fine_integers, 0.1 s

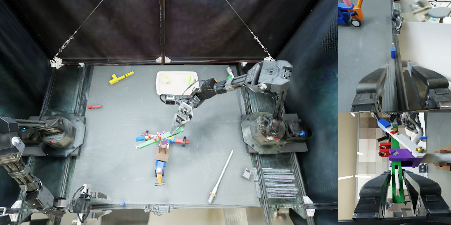R -47 -33 183, -79 61 0, 0 1 -100, 18. L -302 219 45, -2 -87 -49, -100 2 1, 35. Camera -319 -5 974, 41 -2 -91, -2 -100 2
-4729,-3308,18310,-14438,-7206,7069,1789,-30159,21893,4535,15569,-15865,8998,3485

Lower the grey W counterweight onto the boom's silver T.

-4789,-3413,18119,-14487,-7239,7080,0,-29707,21755,3817,15695,-15930,9191,3502
